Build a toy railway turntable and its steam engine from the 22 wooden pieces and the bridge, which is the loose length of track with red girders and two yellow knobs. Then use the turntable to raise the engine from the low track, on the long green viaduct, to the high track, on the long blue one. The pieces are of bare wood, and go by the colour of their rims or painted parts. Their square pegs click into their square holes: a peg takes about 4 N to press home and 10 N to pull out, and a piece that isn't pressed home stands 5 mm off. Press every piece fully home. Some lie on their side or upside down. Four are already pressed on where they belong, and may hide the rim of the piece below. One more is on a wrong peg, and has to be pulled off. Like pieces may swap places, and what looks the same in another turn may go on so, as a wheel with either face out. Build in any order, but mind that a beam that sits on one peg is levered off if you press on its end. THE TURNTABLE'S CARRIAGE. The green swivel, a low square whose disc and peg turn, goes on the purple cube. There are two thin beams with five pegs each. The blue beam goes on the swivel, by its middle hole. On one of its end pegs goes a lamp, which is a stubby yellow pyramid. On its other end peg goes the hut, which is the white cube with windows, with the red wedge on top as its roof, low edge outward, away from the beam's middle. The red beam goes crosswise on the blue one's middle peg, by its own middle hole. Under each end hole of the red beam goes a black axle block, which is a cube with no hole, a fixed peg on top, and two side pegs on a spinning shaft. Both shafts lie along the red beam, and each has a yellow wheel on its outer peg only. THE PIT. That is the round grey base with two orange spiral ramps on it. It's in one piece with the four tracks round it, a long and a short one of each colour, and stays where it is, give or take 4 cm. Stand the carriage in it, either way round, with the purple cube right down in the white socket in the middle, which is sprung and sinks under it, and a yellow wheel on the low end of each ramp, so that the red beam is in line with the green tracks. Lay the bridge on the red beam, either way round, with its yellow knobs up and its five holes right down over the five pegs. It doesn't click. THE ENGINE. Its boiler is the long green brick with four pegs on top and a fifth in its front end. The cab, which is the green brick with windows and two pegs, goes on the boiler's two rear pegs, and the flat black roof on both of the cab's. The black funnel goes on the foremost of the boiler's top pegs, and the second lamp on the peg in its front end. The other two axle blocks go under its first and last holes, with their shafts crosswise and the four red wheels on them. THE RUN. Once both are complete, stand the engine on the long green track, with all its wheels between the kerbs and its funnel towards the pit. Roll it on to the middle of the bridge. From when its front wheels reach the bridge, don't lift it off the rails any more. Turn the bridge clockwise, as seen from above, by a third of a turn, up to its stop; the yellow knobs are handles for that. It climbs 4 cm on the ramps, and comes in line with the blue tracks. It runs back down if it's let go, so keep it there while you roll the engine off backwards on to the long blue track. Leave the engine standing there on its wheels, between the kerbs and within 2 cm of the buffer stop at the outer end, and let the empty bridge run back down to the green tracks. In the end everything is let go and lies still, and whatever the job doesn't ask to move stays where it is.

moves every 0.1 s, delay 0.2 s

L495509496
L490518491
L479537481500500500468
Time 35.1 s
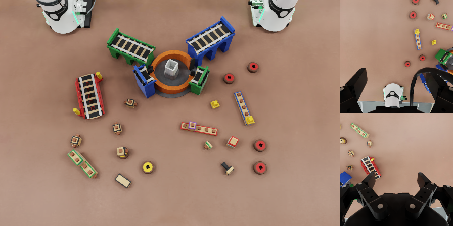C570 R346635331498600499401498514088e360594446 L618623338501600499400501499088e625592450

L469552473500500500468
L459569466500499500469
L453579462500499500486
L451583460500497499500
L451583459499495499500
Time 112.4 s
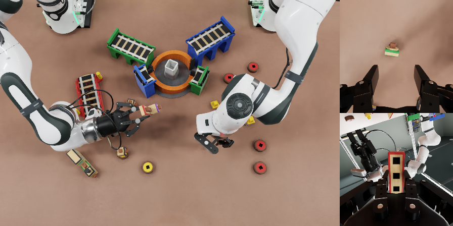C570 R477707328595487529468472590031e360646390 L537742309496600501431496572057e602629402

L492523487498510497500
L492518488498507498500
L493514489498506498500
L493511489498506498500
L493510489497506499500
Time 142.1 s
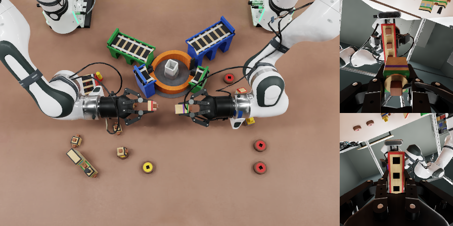C570 R482702331600501502498465594031e363623403 L503700326400500495505530405032e623621403

R505497494 L490509512503504499490
R504496493 L490509511503504499490
R504496493 L490509511503504499490
R504497493 L491508510503503499490
R504498494 L492507508503503499490
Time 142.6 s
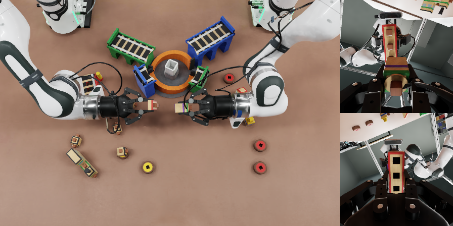C570 R482702331600500503498465594031e363623403 L503700328400500495504531405032e623622403

R504500496 L494506504502502499490
R504501498 L497504500
R502502499 L499503497
R501502499 L500501495
R500502499 L500500494
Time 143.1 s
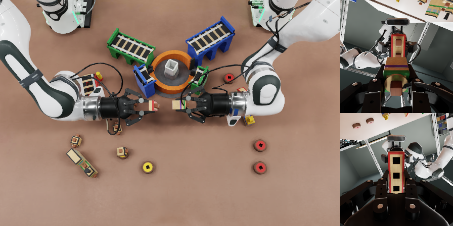C570 R483701330600500503497467594031e363623403 L501702331400501499502534406032e622622402

R500501498 L499500495
L499500496
L499500498
hold
hold
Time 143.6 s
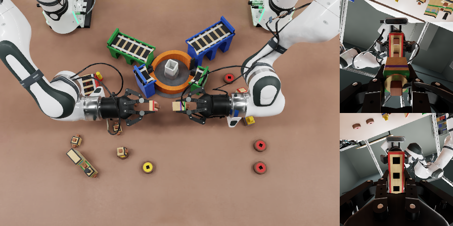C570 R483701330600500503497467594031e364623402 L501702330400501498502534406032e622622402

hold
hold
hold
hold
hold
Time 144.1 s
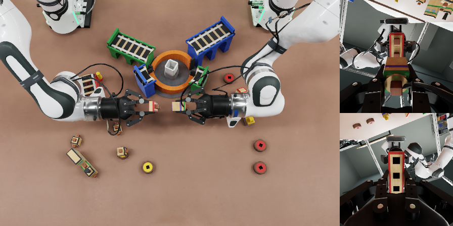C570 R483701329600500502498467594031e364624402 L501702330400501498502533406032e622622402

hold
R494500501 L508500500499500499490
R488500500 L516500500498500499490
R488500500 L525502501490501493490
R489500501 L532503501482502487490
R492500504 L537507502471505479490
R494500506 L538509505463507473490
R496501507 L535514508458511469490
R496501506 L531518511456515467490
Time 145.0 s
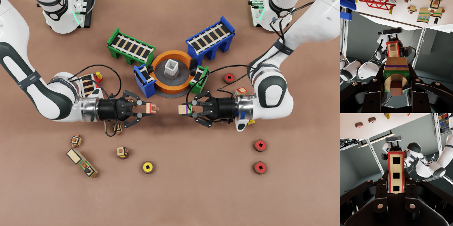C570 R481701328600499501499467594031e363624402 L508706327401514500502517401032e622620404

R497500505 L526522513457520467490
R498499503 L524525512458523467490
R499499502 L522529511461527468490
R499499502 L522531509463529468490
R499499502 L521533508466533469490
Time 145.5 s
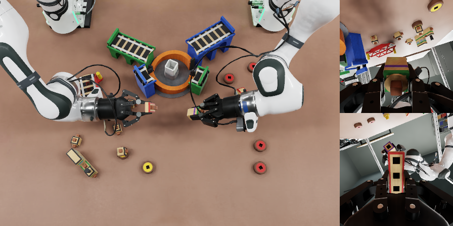C570 R480702329600499501498466594031e362624402 L517715327416554502477468408032e617612412

R499500502 L519533506468535470490
R499500502 L517533504472538471490
R499501502 L515534502476540471490
L513537500480542471490
L511541498484543471490
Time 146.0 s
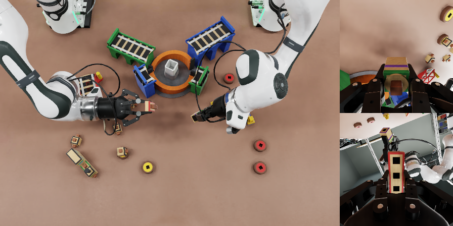C570 R480701329600499502498467594031e362623403 L522728329447585503428457445032e608612414

L509546498489543472490
L508549496493543472490
L508546495496538476490
L507542494499533480490
L507535495501523486490
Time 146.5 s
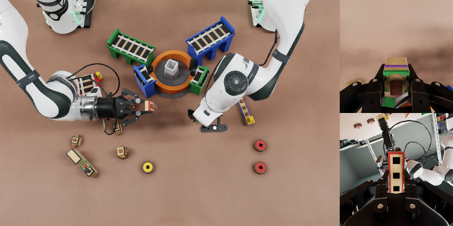C570 R480701330600500502498467595031e362623403 L524744329487599502401487503032e596619412

L509529495502516490490
L510522496502510494490
L511517497502507496490
L510510499502505497490
L509505499502504498490
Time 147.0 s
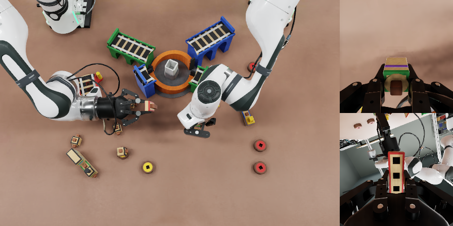C570 R480701330600500502498467594031e362623403 L524754328499600503402498521032e589628408

L509502500501503498490
L509500500501503498490
L509501501501503498490
L509501501501503498490
L508501501502503498490
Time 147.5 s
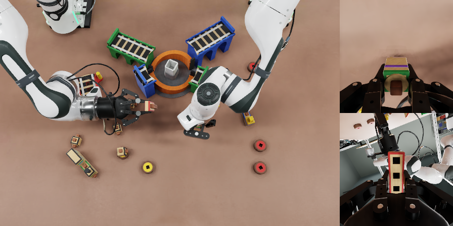C570 R480701330600500502498467594031e362623403 L524756328499600503403499522032e589629408

L505500502
L502500502
hold
hold
hold
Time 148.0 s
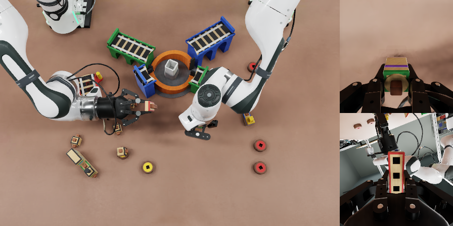C570 R480701330600500502498467594031e362623403 L527756328501600504403500525032e589629408

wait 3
L500504500
L499508500
L499509500
L498510500
L498508499
L498506498
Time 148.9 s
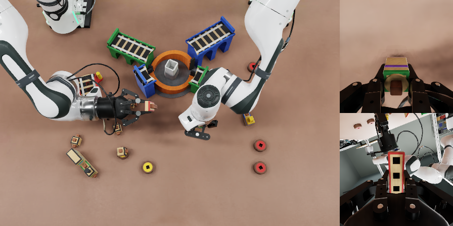C570 R480701330600500502498467594031e362623403 L527757328502600505403501525032e588630407

L497504498
L497503498
L497502498
L497502498
L497502498
